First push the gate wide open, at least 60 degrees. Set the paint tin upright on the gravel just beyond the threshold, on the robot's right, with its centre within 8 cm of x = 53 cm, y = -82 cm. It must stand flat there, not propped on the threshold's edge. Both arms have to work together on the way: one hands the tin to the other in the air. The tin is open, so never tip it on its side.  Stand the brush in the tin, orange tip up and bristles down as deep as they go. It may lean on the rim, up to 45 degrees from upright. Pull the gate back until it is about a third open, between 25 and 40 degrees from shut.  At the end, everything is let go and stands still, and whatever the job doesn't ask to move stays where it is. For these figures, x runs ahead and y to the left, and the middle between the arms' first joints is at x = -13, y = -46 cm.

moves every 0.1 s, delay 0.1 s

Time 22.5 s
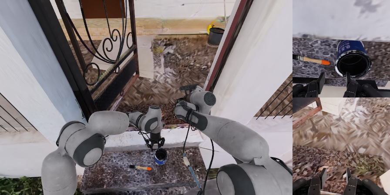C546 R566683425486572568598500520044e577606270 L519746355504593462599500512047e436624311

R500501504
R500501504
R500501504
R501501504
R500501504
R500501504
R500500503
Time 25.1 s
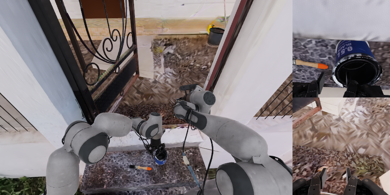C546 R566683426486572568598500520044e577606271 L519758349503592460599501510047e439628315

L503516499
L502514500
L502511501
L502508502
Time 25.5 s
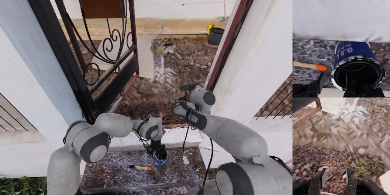C546 R566683426486572568598500520044e577606271 L520761348503592460599501510047e440629315

L502507502
L502506502
L501505501
L500504500
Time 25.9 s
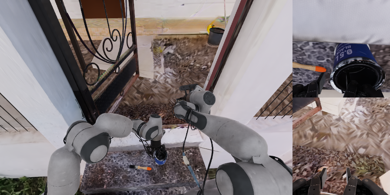C546 R566683426486572568598500520044e577606271 L520762349504592461599500511047e440629315

L500502500
hold
hold
hold
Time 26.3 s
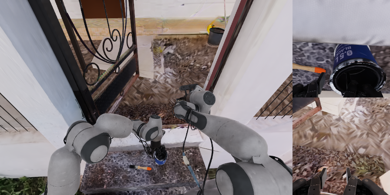C546 R566683426486572568598500520044e577606271 L520763349504593462599500512047e440629315

L500499501500500500460
L500500501500500500460
L500499501500500500460
L500499500500500500465
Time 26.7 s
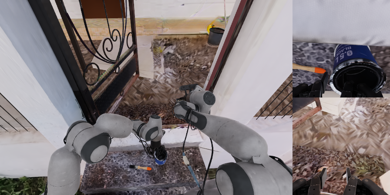C546 R566683426486572568598500520044e577606271 L520763349504593462599500512030e440629315

L501499500500500500475
L501499500500500500483
L501499500500500500483
L501499500500500500483
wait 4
L501484500
L501469500
L500469500
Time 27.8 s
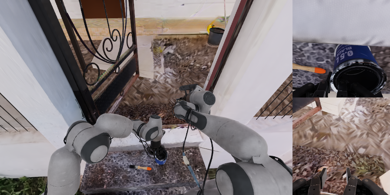C546 R566683426486572568598500520044e577606271 L520762349504593463599500512017e440629315

L498457498
L497450496
L497443494
L497453494
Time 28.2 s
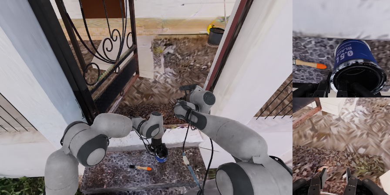C546 R566684426486572568598500520044e577606271 L521755350504593465599500511017e439626312

R494502497 L494452495497499499490
R488505494 L492451496497499499490
R483507491500499499500 L491447497496499499490
R487506493 L492455497496499499490
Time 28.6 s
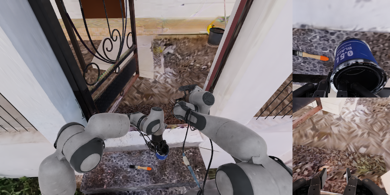C546 R564684425486573567598501520044e577606271 L521742351503594465599501512017e437621306

R482508490 L485459504497498499490
R477510487501498499500 L477463510496497499490
R470513483501498498500 L470464516496496498490
R478509486501498498500 L475471512496497498490
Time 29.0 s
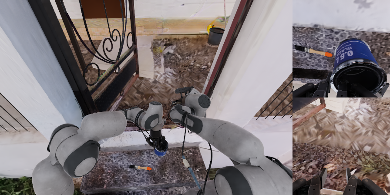C546 R558687422485573567598501522044e575606269 L517732353503594465599502514017e434618302

R476510485502498498500 L472478515497497498490
R474511484502497498500 L470485517496498498490
R469513481502496498500 L465489521496497497490
R475510484501497498500 L471491516496498497490
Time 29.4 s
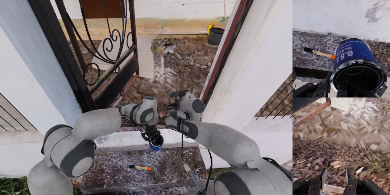C546 R549691417483573566597500524044e574606268 L509727360505594466598502519017e431617301

R474510484501497499500 L469491518496498497490
R473510483501496499500 L469491518496498497490
R468513481502496499500 L466491521497497497490
R474510484502496499500 L472491516497498496490
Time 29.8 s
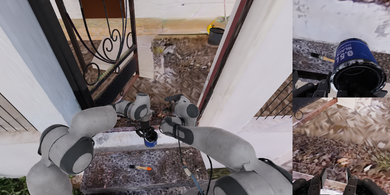C546 R540695411481573566596500528044e573606266 L500728368506594466597502524017e429617302

R470510483502496499500 L471491517497498496490
R468510482502495500500 L469492519497498496490
R463511480502494500500 L466492522497497497490
R470509484502495500500 L473492517496498497490
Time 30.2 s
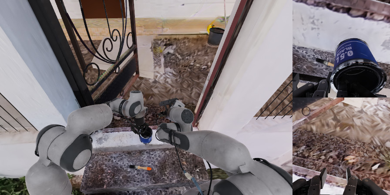C546 R531699406479573565595499531044e572606265 L490728375508594467596502529017e427617303

R468510483501494500500 L474492517496499497490
R465510481501494501500 L475494517496499496490
R460512479502493501500 L474496520496499496490
R468509484502494501500 L480497515496499496490
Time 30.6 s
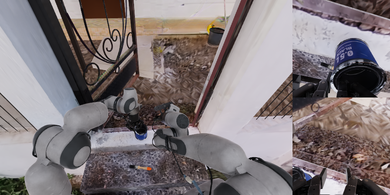C546 R523703400476573564593499537044e571606265 L482727381510594467594502533017e424617304

R467510483501494501500 L488497509496501497490
R466511484501494502500 L496496502497502497490
R464512483501493502500 L501495499497503497490
R467512485501494502500 L501495498497503497490
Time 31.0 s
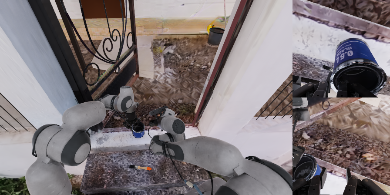C546 R514706394472572563590498543044e571606265 L477728385511594467594502535017e423618306

R472512488501495502500 L501495498497503497490
R477510492501496502500 L501496498497502497490
R480508494501496502500 L501497499498501497490
R482507496500497501500
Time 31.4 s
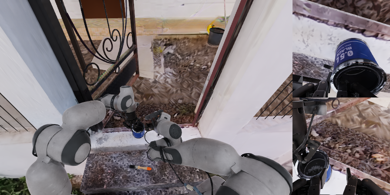C546 R506709389467571562588499548044e571606267 L477727384511593465594501533017e423618306

R484506497
R486505498500498501500
R485504498
R485504498501498502500
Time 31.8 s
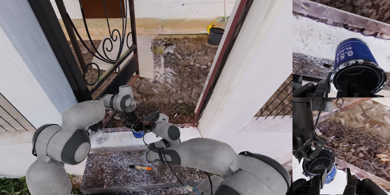C546 R503711387466572561587499550044e571606268 L477727384513593464595500533017e423618307

R485505498501498502500
R488504499
R491504500
R494502502
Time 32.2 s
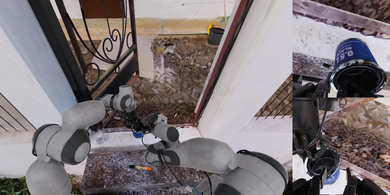C546 R501711386465571561586499551044e570606269 L478727384513592464595500533017e423618307

R495502503
R495501503
R494501503
R495502502
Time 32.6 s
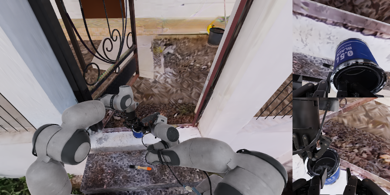C546 R501711386464571561586500551044e570606270 L478727384513592464595500533017e423618307

R496501502
R497500502
R498499503
R499498503
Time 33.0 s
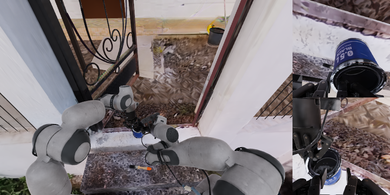C546 R500712386464571561586500551044e570606271 L478727384513592464595500533017e423618307

R499498502
hold
hold
hold
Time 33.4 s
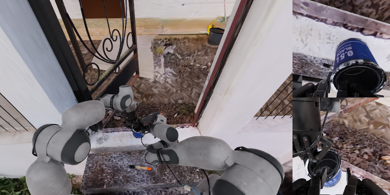C546 R499712387464570561586500551044e570606272 L478727384513592464595500533017e423618307

hold
R496510508
R491518516
R492517516
R490521519
R489520520
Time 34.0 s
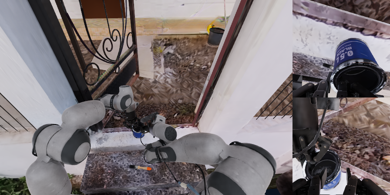C546 R498715389464571560586501551044e567606277 L478727384513592464595500533017e423618307

R489518519
R491514515
R492511513
R493509511
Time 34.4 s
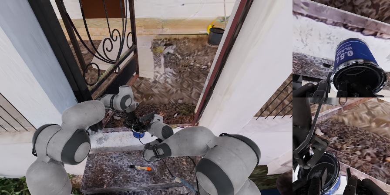C546 R496720393464571560586500551044e562607285 L477727384513592464595500533017e423618307

R493508510
R495506508
R495506507
R495506507
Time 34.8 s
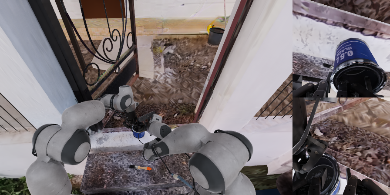C546 R494723396464571561586500550044e559608289 L477727384513592464595500533017e423618307

R495506507
R495505506
R497503505
R498501503
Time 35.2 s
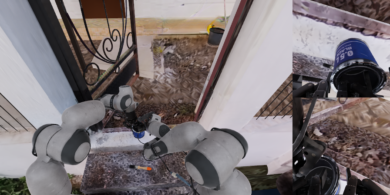C546 R493725398464571561586500550044e557609292 L477727384513592464594500533017e423618307

R498500502
hold
hold
hold
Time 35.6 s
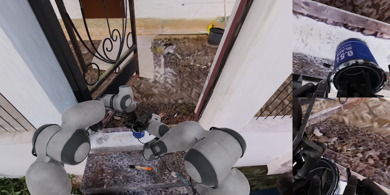C546 R493725398464571561586500551044e556609293 L477726384513592464594500533017e423618307

hold
hold
hold
R501500500500500500487
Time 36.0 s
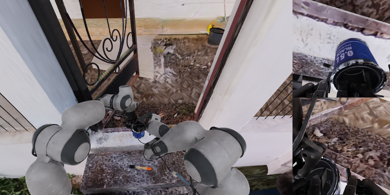C546 R493725398464571561586500551044e556609293 L477726384513592464594500533017e423618307

R501500500500500500487
R501500500500500500489
hold
hold
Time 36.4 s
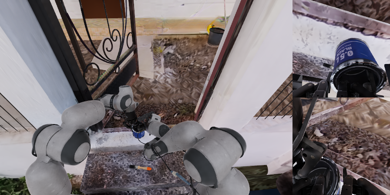C546 R492725398464571561586500551031e556609293 L477726384513592464594500533017e423618307

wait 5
R501500500500500500469
R501500500500500500469
R501500499500500500472
R501500500500500500482
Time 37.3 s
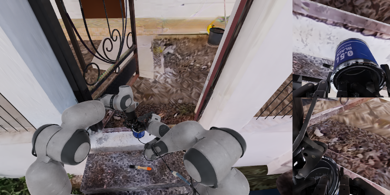C546 R492725398463571561586500552019e556609293 L477726384513593465594500533017e423618307

R501500500500500500482
R501500500500500500482
hold
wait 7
L500500500500500500530
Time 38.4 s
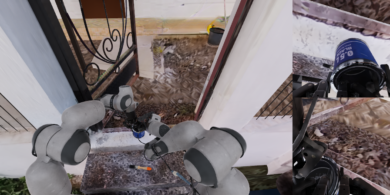C546 R493725398463571561585500552019e556609293 L477726384513593465594500533017e423618307

L500500500500500500530
L500500500499500500530
R498498499 L500501500499500500521
R495496499 L500501499499500500512
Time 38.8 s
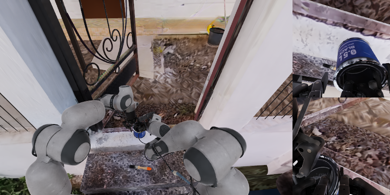C546 R494726398464571560586500551018e556609293 L477726384513593465594500533040e423618307

R494496499 L500501500
R494496499 L500501500
R495496500 L500501499
R497496500 L500501499
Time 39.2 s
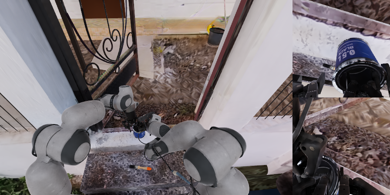C546 R493726398464571560586500551018e556609293 L477726384513593465594500533047e423618307

R498497500
R498497500
R499498500
hold
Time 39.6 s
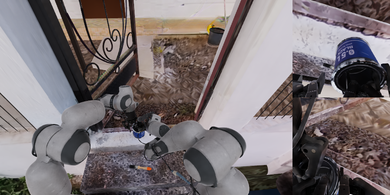C546 R493725398463571561586500552018e556609293 L477726384513592464594500533047e423618307

L499488506
L498475511
L491462512502500500500
L486454511504501501500
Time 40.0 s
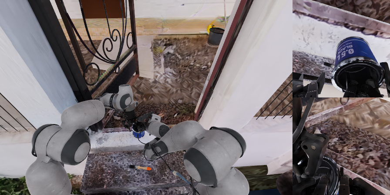C546 R492725398463570561585500552018e556609293 L477725384512592463594500533047e423618307

L482455506505501501500
R510501505499502500490 L474461495507503501500
R519501510499504500490 L466468485509505502500
R525501514499505500490 L460474478511506502500
